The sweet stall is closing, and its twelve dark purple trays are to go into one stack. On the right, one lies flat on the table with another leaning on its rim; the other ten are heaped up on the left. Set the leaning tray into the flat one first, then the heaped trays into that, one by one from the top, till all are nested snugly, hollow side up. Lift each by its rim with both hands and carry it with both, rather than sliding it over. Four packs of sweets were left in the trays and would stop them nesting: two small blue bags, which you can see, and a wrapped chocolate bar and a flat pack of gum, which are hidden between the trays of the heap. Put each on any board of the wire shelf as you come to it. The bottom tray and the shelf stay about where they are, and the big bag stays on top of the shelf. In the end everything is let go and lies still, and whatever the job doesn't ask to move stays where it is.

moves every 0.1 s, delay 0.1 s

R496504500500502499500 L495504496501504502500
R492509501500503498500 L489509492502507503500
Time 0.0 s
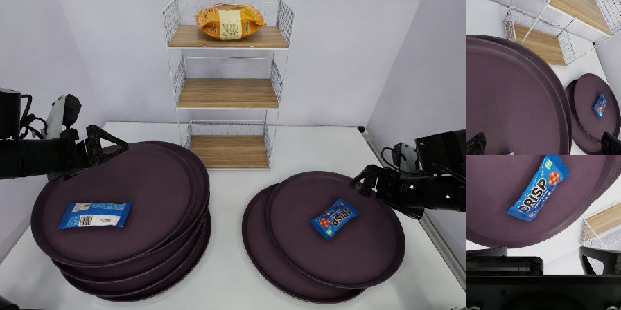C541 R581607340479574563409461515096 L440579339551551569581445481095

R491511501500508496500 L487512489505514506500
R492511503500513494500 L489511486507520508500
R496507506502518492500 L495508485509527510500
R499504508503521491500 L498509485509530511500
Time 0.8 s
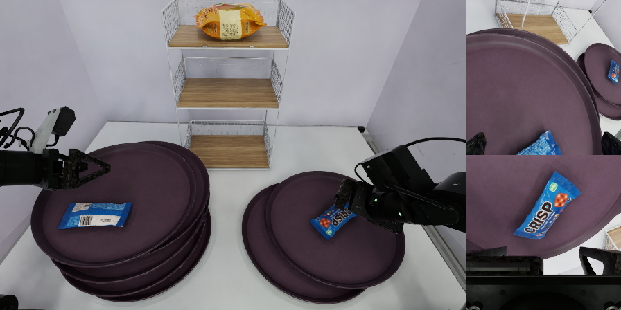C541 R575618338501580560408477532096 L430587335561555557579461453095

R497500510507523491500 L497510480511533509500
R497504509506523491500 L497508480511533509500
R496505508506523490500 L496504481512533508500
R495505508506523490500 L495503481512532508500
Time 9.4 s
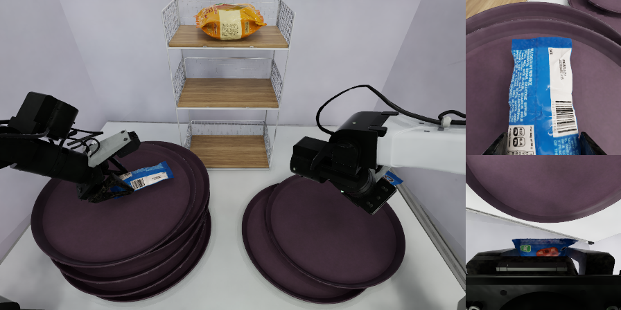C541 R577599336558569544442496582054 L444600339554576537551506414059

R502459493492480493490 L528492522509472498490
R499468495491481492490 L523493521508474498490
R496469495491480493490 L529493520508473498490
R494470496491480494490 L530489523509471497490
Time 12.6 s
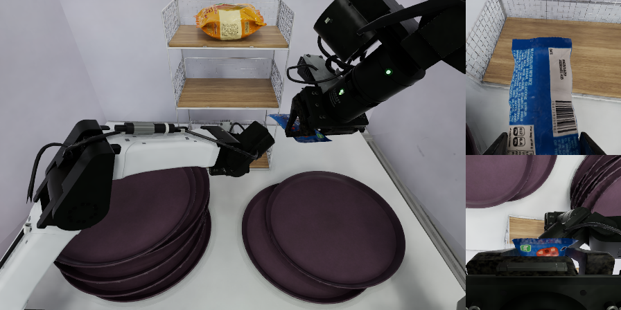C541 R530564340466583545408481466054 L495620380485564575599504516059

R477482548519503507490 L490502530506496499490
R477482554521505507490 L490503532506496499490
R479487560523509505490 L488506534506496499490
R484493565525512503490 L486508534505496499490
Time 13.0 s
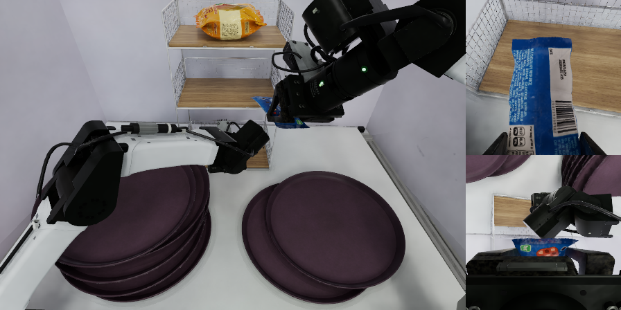C541 R522560348459573554410478462054 L493623385484563576598503519059

R490496560523513501490 L488505530505497499490
R494497561524515500490 L490504530506497499490
R495493564525516500490 L490504530506497499490
R498493556523515500490 L492501527506497499490
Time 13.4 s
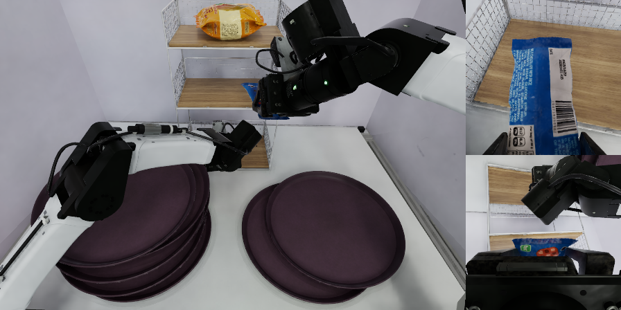C541 R517562361461562568408482465054 L489628391482563575598502521059

R500496558524517499490 L491502526505497499490
R503498559525518498490 L490502525505497499490
R504495551522516499490 L491499522505498499490
R506497554523518498490 L490502522505497499490
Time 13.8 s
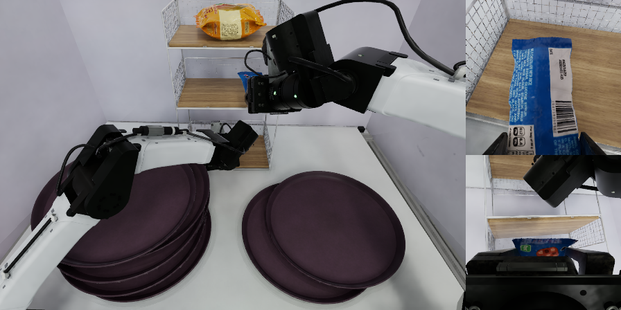C541 R514564373469549581405488471054 L488632396482563575597501523059

R508499555524520497490 L490505524505497500490
R509496545520517498490 L492502521505497500490
R510502544519518497490 L491505522505497500490
R512503540518517497490 L490504520505497499490
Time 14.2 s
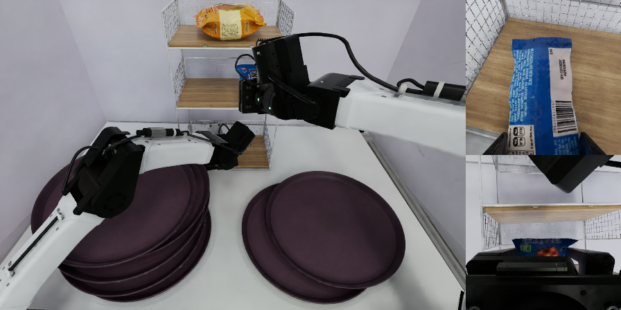C541 R512567384478536591402495479054 L486635399481563575597501524059

R513498534517516499490 L491500520506497499490
R513504530514514498490 L492502519506497499490
R514506526511512499490 L493503519505498500490
R513505524510511499490 L494504518505498500490
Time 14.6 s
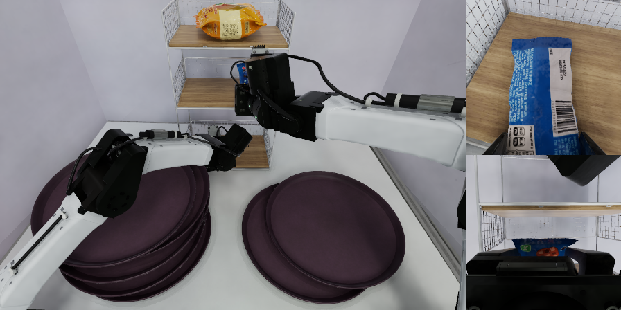C541 R512569391486525596401498486054 L485639402481563575597500525059

R513506521508510499490 L494502516505498500490
R513508519506509499490 L493498515505498500490
R512508516504508499490 L493494514506498500490
R512508516503507500490 L493493513505498500490
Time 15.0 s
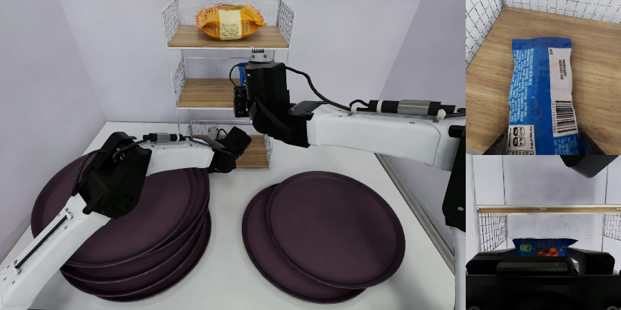C541 R512571394489519597401499489054 L485641403481564575597500525059

R512509515502507500490 L493494512505498500490
R512511516502507499490 L493495511505498501490
R512511515502507499490 L493495511505498501490
R511509513502506499490 L492495511505498501490
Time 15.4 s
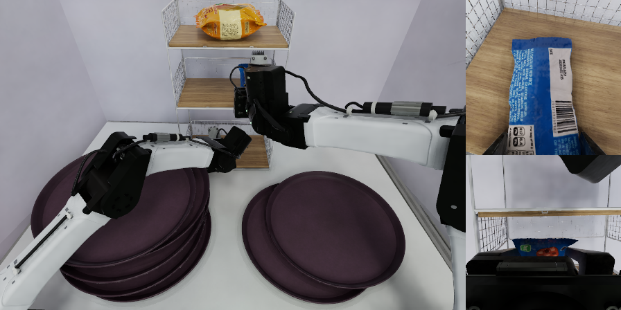C541 R512573396490519598401499490054 L486641403481563575597499525059

R511507511502506499490 L492495511504498501490
R511505510501506499490 L492496510504498501490
R511504510501506499490 L492497507503498502490
R511504510501506499490 L495498504502498502490
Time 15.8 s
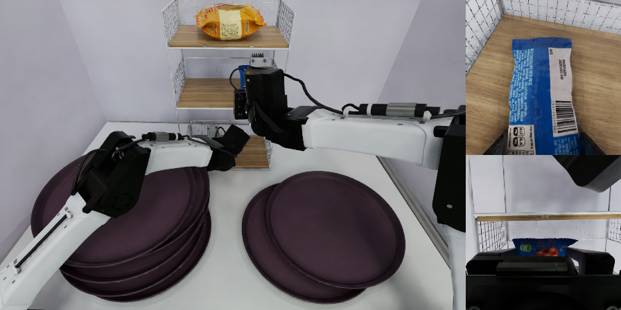C541 R512574397490518598400499490054 L485640405481562576597497526059

R511504510501506499490 L498499500
R510503509501506499490
R507499506502504500490 L501498499
R503494503502502501490 L502497499
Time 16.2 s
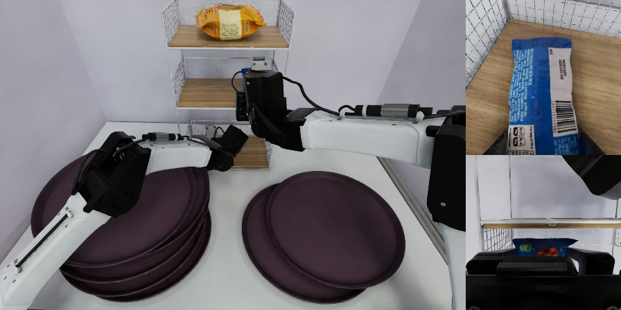C541 R514577399494519598400501494054 L483641406479560577596499527059

R500490500 L503497499
R499490500 L502498498
R499492499 L501500498
R499492499 L501502497
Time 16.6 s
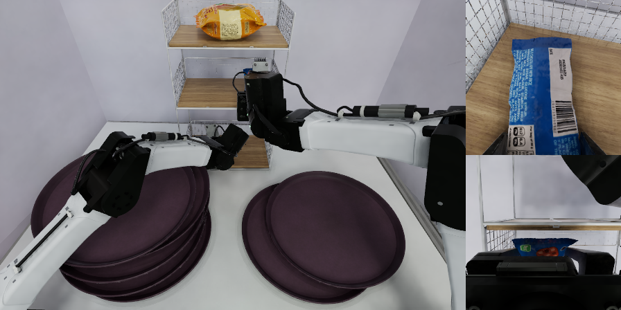C541 R515577399496518598400501496054 L483640407479560578596498527059

R499493499 L501502497
R499493499 L501501498
R499494499
R499496499
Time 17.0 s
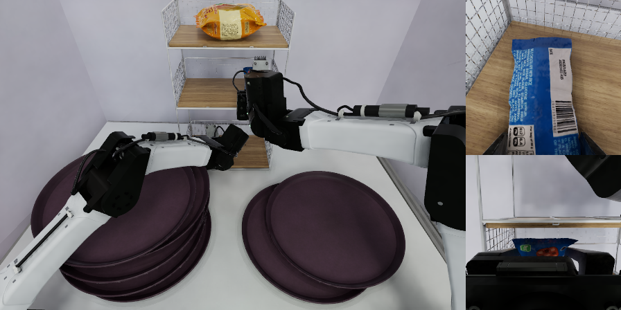C541 R515576399496518598400500496054 L483640406479560577596499527059

R500497499
R500498499
R500498499
R500498499
R500498499
R500498499
hold
R500498499
R500499499500500500514 L500501500500500499514
R500499499500500500512 L500501500500500499507
